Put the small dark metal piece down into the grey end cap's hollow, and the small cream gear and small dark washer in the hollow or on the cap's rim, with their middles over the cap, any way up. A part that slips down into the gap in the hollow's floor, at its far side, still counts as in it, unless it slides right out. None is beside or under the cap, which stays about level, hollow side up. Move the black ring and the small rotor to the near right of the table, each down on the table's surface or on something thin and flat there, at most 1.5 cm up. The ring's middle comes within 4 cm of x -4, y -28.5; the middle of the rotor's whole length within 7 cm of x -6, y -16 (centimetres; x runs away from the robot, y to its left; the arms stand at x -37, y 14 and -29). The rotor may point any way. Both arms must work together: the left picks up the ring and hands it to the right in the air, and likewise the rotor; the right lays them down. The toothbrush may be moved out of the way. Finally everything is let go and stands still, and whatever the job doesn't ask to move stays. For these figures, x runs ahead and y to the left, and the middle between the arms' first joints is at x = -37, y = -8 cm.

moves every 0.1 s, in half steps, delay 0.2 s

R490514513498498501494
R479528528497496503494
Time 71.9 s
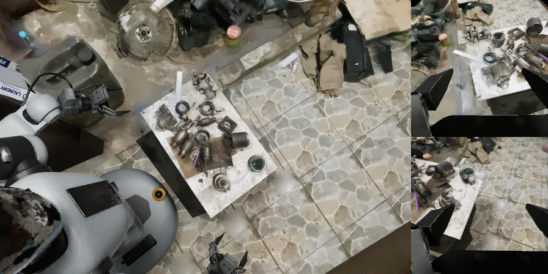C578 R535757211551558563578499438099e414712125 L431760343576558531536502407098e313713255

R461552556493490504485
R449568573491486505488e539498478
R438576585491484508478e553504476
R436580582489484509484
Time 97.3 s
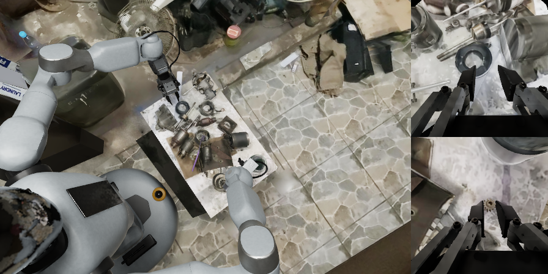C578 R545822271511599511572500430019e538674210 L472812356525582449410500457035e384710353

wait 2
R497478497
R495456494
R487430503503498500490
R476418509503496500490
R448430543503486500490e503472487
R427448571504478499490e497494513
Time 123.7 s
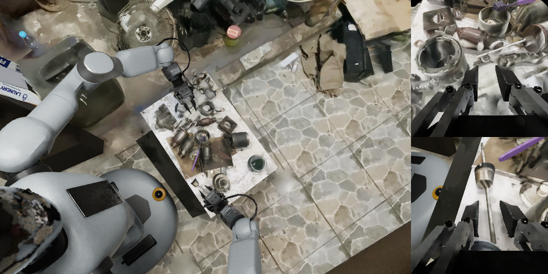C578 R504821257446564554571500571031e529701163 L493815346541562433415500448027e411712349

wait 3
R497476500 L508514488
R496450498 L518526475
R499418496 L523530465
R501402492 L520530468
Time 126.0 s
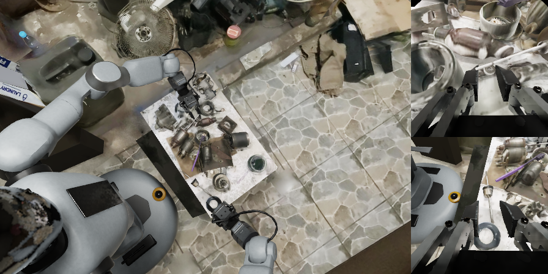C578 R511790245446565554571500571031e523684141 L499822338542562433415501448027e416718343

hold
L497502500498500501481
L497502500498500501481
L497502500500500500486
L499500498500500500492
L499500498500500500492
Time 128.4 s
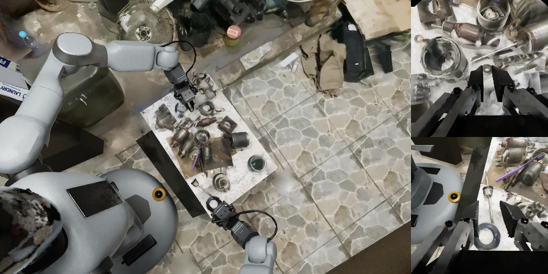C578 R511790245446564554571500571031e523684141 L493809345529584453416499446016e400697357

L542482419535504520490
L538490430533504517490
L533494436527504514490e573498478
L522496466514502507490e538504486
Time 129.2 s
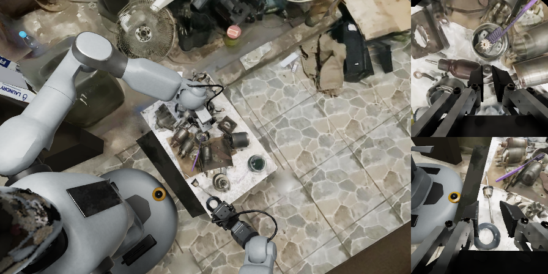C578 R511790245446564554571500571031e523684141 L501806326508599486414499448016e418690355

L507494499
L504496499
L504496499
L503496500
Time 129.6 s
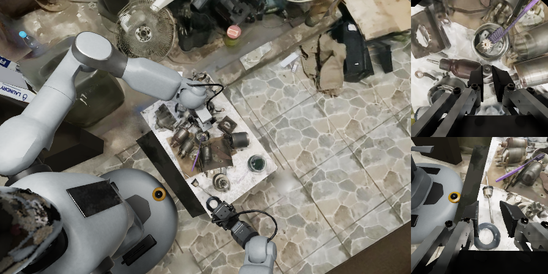C578 R511790245446564554571500571031e523684141 L502806327509599485415500448016e418690355

hold
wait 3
L503506485
L507512468
L505528465
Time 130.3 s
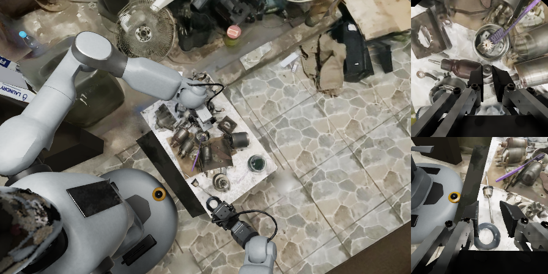C578 R511790245446564554571500571031e523684141 L503805327509599485415500448016e418690354

L500540472
L497544484
L496542493
L497534497
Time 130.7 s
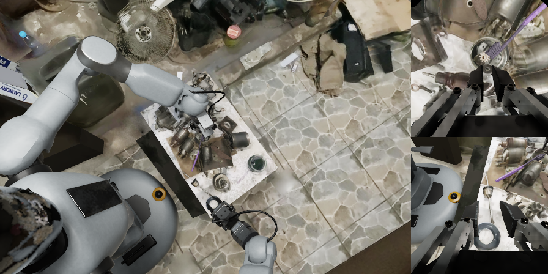C578 R511790245446564554571500571031e523684141 L504810321509598485414500448016e420693353

L497526500
L498514501e510492497
L498510501e510486499
L501504504502500499514
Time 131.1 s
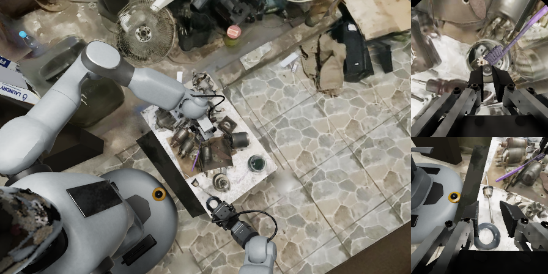C578 R511790245446564554571500571031e523684141 L504815319509598485415500448016e422696351

L501502504502500499505
hold
hold
hold
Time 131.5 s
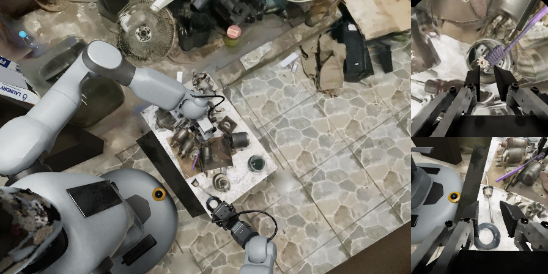C578 R511790245446564554571500571031e523684141 L504816320509598485415500448022e423695351

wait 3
L500482503
L499462506
L502438509
L501426504
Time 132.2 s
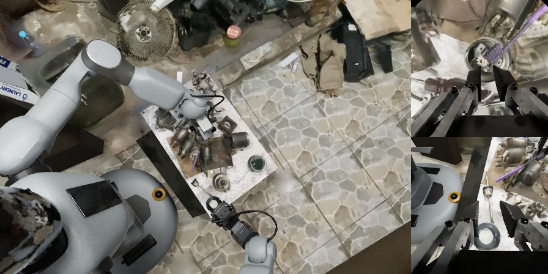C578 R511790245446564554571500571031e523684141 L503814320509599486415500448021e422693352

L487414506
L471408506
L470426504
L475446498
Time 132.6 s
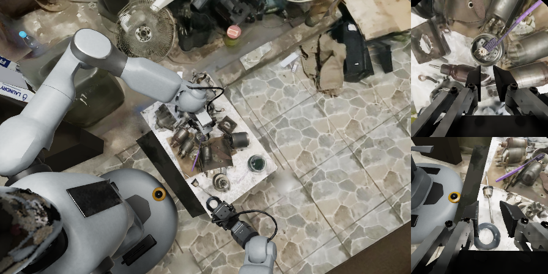C578 R511790245446564554571500571031e523684141 L501799323509599486415501448021e418685355

L483474496e489472506
L495490497e501482502
hold
L501500494
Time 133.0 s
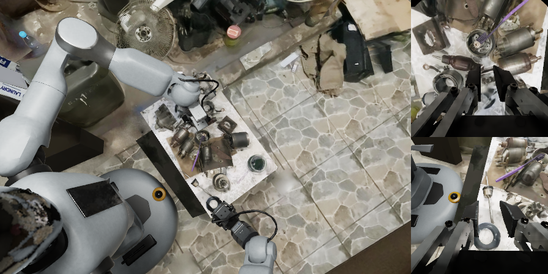C578 R511790245446564554571500571031e523684141 L497790324509599486415500448021e412678358

L502500496
hold
hold
hold
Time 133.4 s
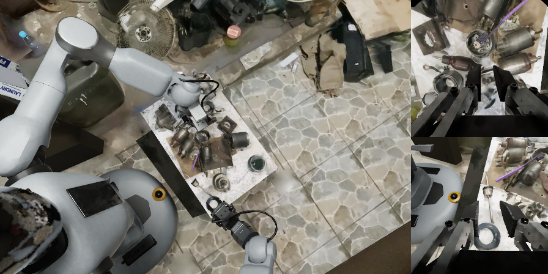C578 R511790245446564554571500571031e523684141 L497790324509599486415501448021e413678358

hold
hold
hold
hold
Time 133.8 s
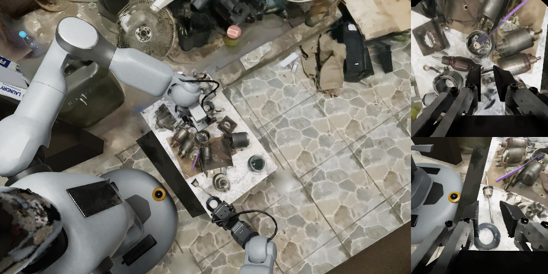C578 R511790245446564554571500571031e523684141 L497790323509598485414500448021e413678358

hold
hold
hold
hold
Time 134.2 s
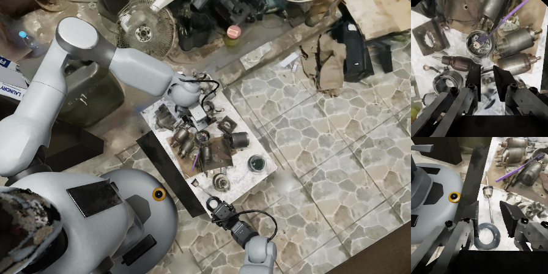C578 R511790245446564554571500571031e523684141 L497790324509599485415500448021e413678358

hold
hold
hold
hold
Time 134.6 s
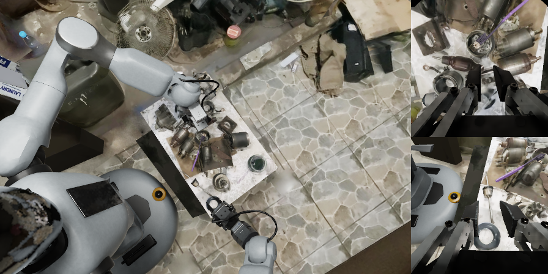C578 R511790245446564554571500571031e523684141 L497790324509599485415500448021e413678358

done
